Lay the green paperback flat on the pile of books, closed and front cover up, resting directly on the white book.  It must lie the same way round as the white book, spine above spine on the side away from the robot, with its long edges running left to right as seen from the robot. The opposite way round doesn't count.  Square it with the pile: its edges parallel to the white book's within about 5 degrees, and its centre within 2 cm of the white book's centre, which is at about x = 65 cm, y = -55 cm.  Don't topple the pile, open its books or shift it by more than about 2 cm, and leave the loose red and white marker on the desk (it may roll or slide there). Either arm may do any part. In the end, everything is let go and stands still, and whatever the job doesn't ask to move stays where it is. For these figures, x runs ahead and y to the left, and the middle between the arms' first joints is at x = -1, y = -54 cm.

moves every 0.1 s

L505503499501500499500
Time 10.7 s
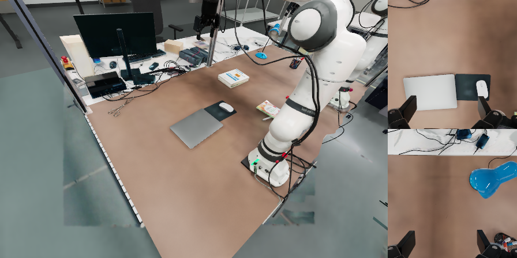C549 R704573652492598520577493564089e791523551 L519575477498600502579501562088e592521381

L509507499
L521515497503501496500
L533522495504501494500
L544526492506501492495
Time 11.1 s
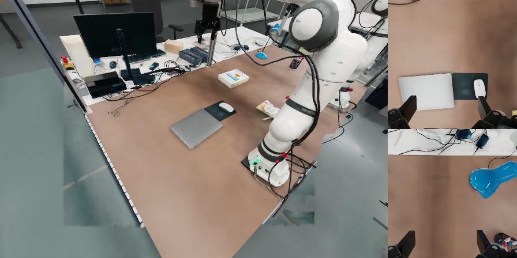C549 R704573652492598520577493564089e791523551 L522580477501600503579497562088e593521380

L549527489507501492495
L549524487507501493500
L549523486507501493500
L550524486507502492500
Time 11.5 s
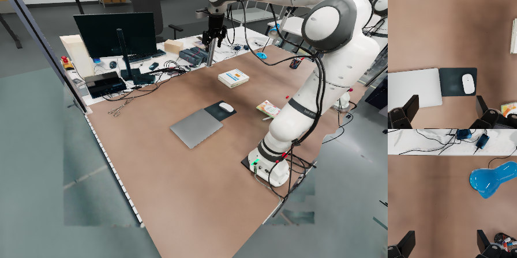C549 R704573652492598520577493564089e791523551 L532587476508599506578490561083e598519375

L547523487507502493500
L546524487507502493495
L547525488507502493495
L545523489507502493495
